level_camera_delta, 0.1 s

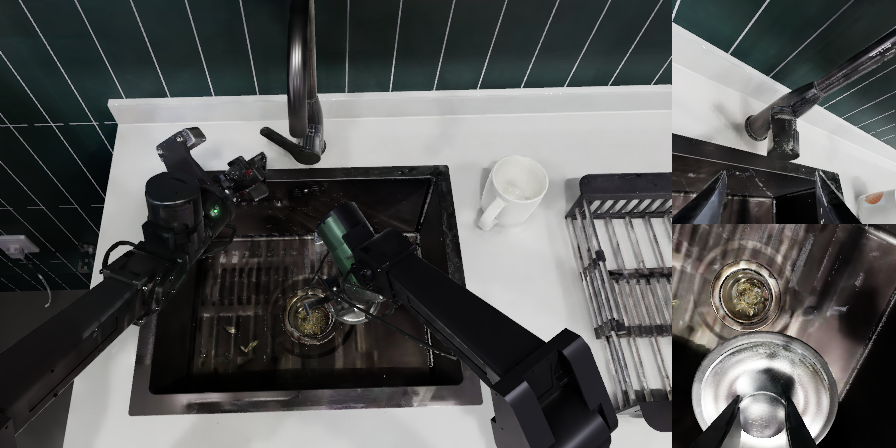R 31 833 312, -10 97 20, 92 1 40, 26. L -125 682 451, 36 34 87, 73 -68 -4, 55. Camera 829, 0 89 46, 100 0 0

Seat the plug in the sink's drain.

R486536506502500499483 L500500500500500500501
